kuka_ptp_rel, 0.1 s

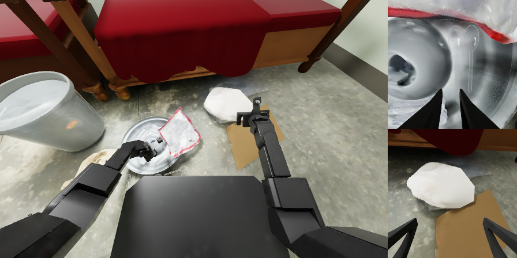R joints -5 8 1 -86 0 1 34, 603 -264 295, 84 -7 -54, 1 -99 14, 99. L joints 12 -22 -21 52 0 -38 -36, 458 265 73, 15 -16 -98, -75 -66 0, 25. Torso joints 300. Base. Camera 218 25 815, 49 -1 -87, 0 -100 1

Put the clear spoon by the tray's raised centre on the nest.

L: PTP_REL {A1 0.08, A2 0.17, A3 -0.16, A4 -0.48, A5 -0.15, A6 0.00, A7 0.19}
L: GRIP(24.6)
